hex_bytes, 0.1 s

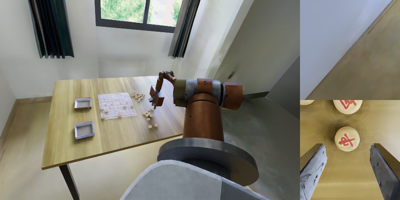R 160 735 868, 0 100 0, -34 0 94, 33. L -659 851 -234, -58 76 29, 46 1 89, 84. Base. Head -62 45. Camera 778, 11 61 78, 98 -17 0

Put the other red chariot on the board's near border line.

8197F883A8008008009DF80080080080080080002E800800800800800
